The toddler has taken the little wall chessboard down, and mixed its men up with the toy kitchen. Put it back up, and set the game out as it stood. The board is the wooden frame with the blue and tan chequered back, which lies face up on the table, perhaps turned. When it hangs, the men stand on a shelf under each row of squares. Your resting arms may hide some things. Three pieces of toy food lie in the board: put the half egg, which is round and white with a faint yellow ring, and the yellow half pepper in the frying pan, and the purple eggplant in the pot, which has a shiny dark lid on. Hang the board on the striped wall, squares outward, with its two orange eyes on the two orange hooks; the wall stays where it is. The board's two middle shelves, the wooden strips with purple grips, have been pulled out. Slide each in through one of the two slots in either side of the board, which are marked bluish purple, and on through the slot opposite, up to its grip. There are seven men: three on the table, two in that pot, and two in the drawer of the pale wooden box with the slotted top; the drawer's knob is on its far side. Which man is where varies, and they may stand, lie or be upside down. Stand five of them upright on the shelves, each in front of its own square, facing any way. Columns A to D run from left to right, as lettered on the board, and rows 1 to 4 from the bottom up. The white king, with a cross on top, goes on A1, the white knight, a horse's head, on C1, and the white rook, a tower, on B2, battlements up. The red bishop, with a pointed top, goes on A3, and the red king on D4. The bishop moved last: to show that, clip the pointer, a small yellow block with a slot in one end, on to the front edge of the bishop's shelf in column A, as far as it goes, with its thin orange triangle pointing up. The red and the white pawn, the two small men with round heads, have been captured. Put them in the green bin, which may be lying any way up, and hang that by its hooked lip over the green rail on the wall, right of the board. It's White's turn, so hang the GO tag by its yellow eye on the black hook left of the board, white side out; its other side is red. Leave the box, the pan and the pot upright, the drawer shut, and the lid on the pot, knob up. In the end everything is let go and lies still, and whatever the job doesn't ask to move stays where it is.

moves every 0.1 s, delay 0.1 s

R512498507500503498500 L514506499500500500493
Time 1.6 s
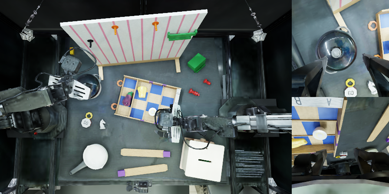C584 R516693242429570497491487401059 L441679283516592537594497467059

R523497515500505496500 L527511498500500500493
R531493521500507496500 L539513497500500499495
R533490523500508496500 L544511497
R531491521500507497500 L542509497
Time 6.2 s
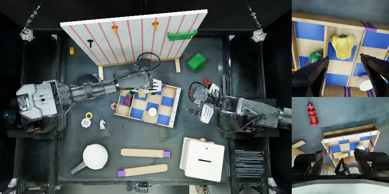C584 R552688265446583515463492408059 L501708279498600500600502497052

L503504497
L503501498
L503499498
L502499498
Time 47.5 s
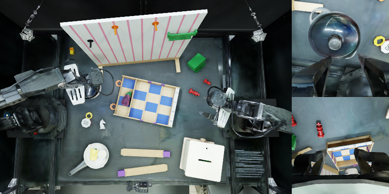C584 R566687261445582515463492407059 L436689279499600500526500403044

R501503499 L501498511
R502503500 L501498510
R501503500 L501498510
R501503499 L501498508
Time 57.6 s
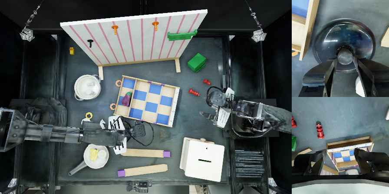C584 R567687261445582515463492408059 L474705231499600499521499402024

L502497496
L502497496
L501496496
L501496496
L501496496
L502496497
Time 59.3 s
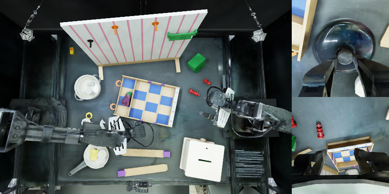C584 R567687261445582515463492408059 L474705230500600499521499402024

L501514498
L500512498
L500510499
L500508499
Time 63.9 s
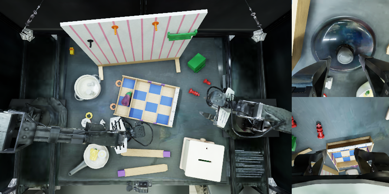C584 R567687261445582515463492408059 L473712230498600499520500402046

L497456509500495497500
L489467519501489496500
L483478529501484495500
L483488529501485496500
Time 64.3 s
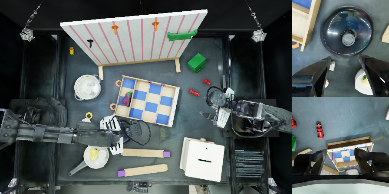C584 R567687261445582515463492408059 L469701234501600500530500405046

L481492529502485497491
L477493531502483497491
L480493527502486497494
L478494529502485497500
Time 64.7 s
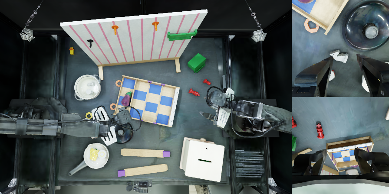C584 R567687261445582515463492408059 L461699243504600503547501412037

L477494531502484497500
L480495528502486498500
L479495529502485498500
L476495530502483498500
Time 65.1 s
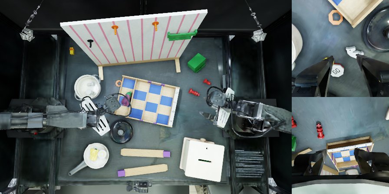C584 R567687261445582515463492408059 L454698251506600506561501421037

L478496527502485498500
L477496529502485498500
L475496530502484498500
L478497527502485498500
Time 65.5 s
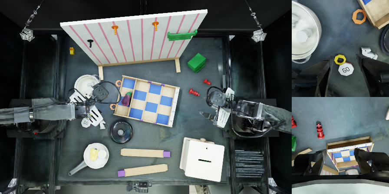C584 R567687261445582515463492408059 L446696260508599509575500433037

L479497526502486499500
L480498524502488499500
L481498522502488499500
L484498519502490500500
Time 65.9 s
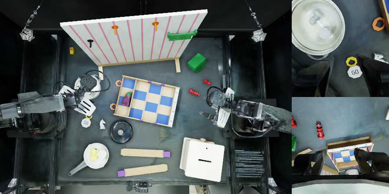C584 R567687261445582515463492408059 L439695268509599513584500445037

L489499513501493500500
L491500511500494501500
L491500510500494501500
L491500510501495500500
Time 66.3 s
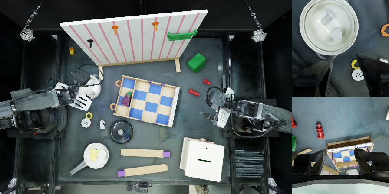C584 R567687261445582515463492408059 L436695271509599514587499451037

L492500509501495500500
L493500509501496501500
L493500509500495501500
L493500508500496501500
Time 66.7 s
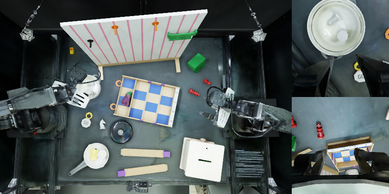C584 R567687261445582515463492408059 L434694273509598516589499455037

L493500507500496501500
L495500505
L497501503
L498502502
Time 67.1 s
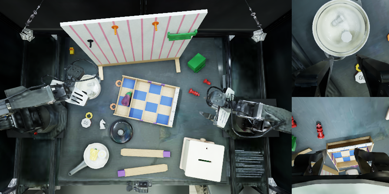C584 R567687261445582515463492408059 L433694274509598516590499457037

L498501503
L498501503
L498501503
L498501503
L498501502
L498501502
L498501503
L498501502
L498501502
L498501502
L494502502497495501500
L491503500493491502500
L490503500489487503500
L491503501488485503500
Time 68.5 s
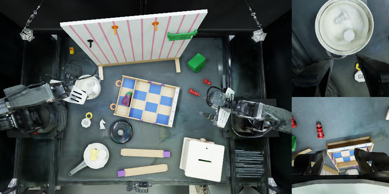C584 R567687261445582515463492408059 L430695274506599510594498466037

L496501503487484502500
L501500506487484502500
L506500509486484502500
L510500512487484502500
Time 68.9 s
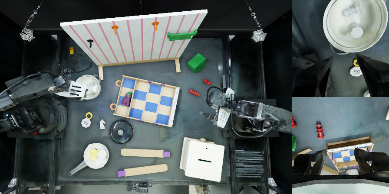C584 R567687261445582515463492408059 L429696274502600495599497485037

L513499513488485501500
L514498512490488501500
L513498511492489501500
L510498509494492500500
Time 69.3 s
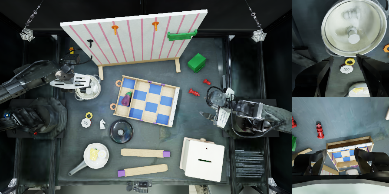C584 R567687261445582515463492408059 L432697277501598482600499501037

L509498508496494500500
L508498508497495500500
L509497508497495500500
L508497508497495499500
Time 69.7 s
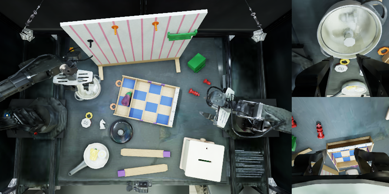C584 R567687261445582515463492408059 L434697279501597477600500506037

L508497507497495499500
L507497506498496499500
L505497505499497499500
L503497504
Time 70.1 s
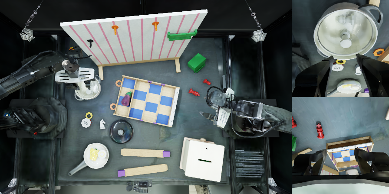C584 R567687261445582515463492408059 L436697280502597475600500509037

L503497504
L503497504
L503497504
L503497504
L503497504
L502497503
L502497503
L503496504
L503496504
L502497503
L502497504
L503497504
L502505502500497499500
L503512500500496499500
L502518498499496500500
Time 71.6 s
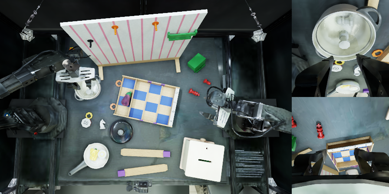C584 R567687261445582515463492408059 L437699281504597475599499512037

L501520496499496500500
L500513496
L500511496
L500511495
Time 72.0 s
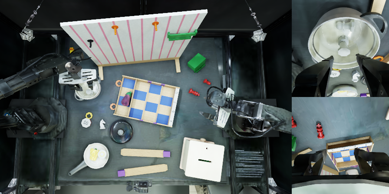C584 R567687261445582515463492408059 L437704280505597475599499515037

L501511495
L501507496
L501506497
L500507497
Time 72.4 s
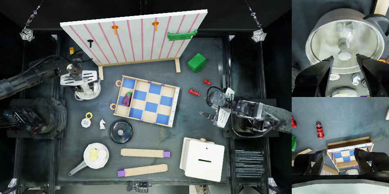C584 R567687261445582515463492408059 L437707279505597475599499516037

L501507496
L501508496
L500508495
L500506497
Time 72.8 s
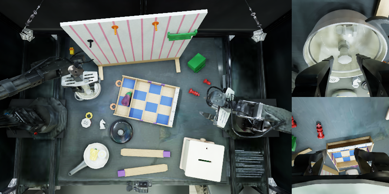C584 R567687261445582515463492408059 L437709279505597475599499516037

L500503497
L501501497
L500500497
L500500498
L500500498
hold
hold
L500500498
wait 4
L500500499500501500463
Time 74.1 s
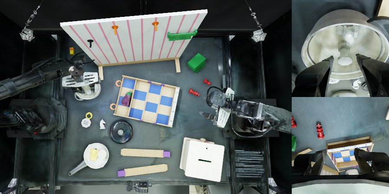C584 R567687261445582515463492408059 L437710278505597475599499516037

L500500499500501500463
L500500499500501500478
L500501499500500500479
L500500500500500500479
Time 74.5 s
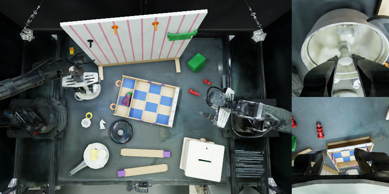C584 R567687261445582515463492408059 L437710278505597475599499515022

L500500500500500500479
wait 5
L500487500
L500474500
L501463501
L502458503
L499455495507502499490
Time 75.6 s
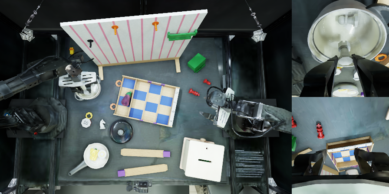C584 R567687261445582515463492408059 L436701277504596473599500515022

L496453487512503498490
L497457478517505497490
L499464473520506497490
L503473470521507497490
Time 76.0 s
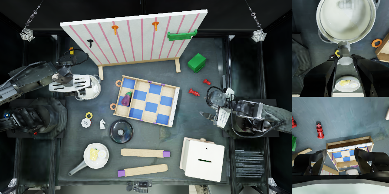C584 R567687261445582515463492408059 L436686271505599491599496511022

L505479469521508497490
L510484470521508498490
L513488471521507498490
L519492472521507498490
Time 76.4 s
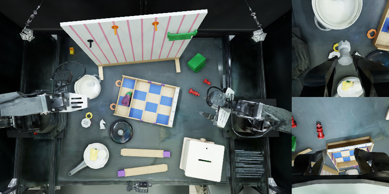C584 R567687261445582515463492408059 L438680259507599515600493501022

L524493472522507497490
L530496473521507497490
L533499474520507497490
L526500483515505498490
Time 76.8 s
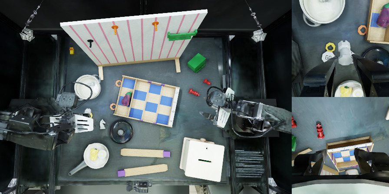C584 R567687261445582515463492408059 L447680249511592538599492491022

L528502484514505497490
L532504483515504497490
L532505481515504497490
L533507480514505497490
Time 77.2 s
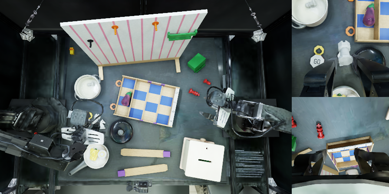C584 R567687261445582515463492408059 L456683243515584552598493484022

L535508481514504497490
L537509481514504496490
L538510481513504496490
L538511482513504496490
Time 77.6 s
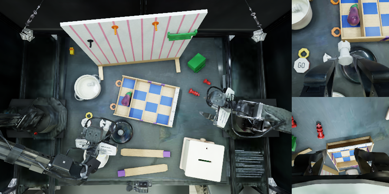C584 R567687261445582515463492408059 L467688236519574564597495478022

L538511482512504497490
L538511483512504497490
L539511483512504496490
L538510484511503496490
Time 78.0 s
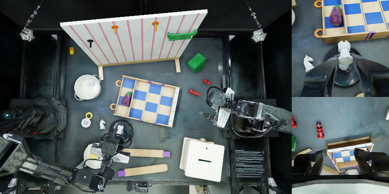C584 R567687261445582515463492408059 L479694231523564573596498472022

L538510485510503496490
L536509486509503496490
L531507489508502496490
L526503490506502496490
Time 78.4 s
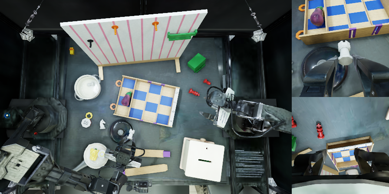C584 R567687261445582515463492408059 L490701226526555579595500469022

L518499493504501496490
L515497495503501497490
L515496495502501497490
L515496495502502497490
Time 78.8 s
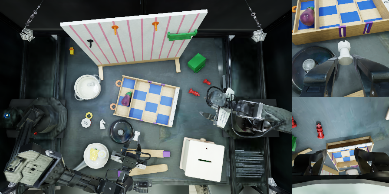C584 R567687261445582515463492408059 L495704224527552581595501468022

L513495496502501497490
L512494497502501497490
L511493497502501497490
L511494497502501498490
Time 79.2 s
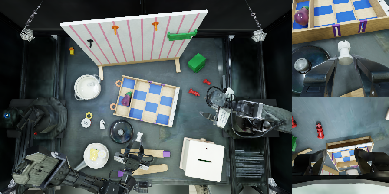C584 R567687261445582515463492408059 L497705223528550582594501467022

L511494497502501498490
L510492498501501497490
L508491499501501497490
L506490499
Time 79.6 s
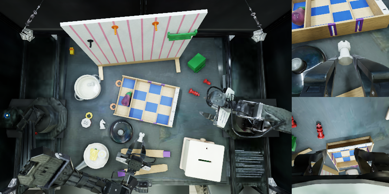C584 R567687261445582515463492408059 L499706223529548583594502466022

L505489499
L505490499
L505490499
L505489499
L505489499
L505489499
L504491500
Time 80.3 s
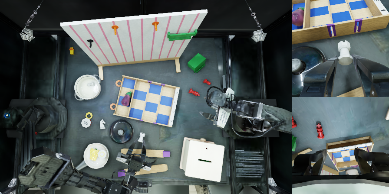C584 R567687261445582515463492408059 L499706223529548583594501466022

L503492500
L504491500
L503492499
L502492500
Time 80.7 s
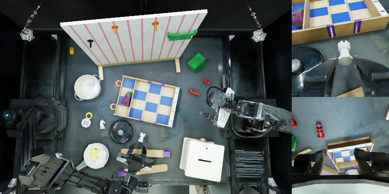C584 R567687261445582515463492408059 L500706222530547583594501466022

L502493500
L502493500
L502493500
L502493500
L502493500
L502493500
L502493500
L502493500
L502493500
L502493501
L502494500
L501495500
L501495499
L501495500
L501495500
L501495500
L501495500
L501495500
L501495500
L501495500
L501495500
L501496500
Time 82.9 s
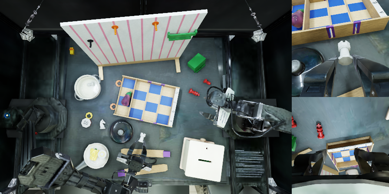C584 R567687261445582515463492408059 L500705222530547583594501466022

L501497499
L501498500
hold
hold
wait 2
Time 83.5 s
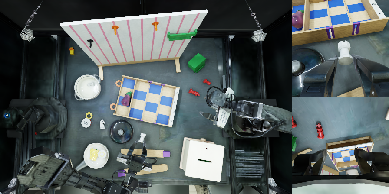C584 R567687261445582515463492408059 L500704222530547583594500466022

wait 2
L500508501
L499514500
L499514501
L498517501
L498519502
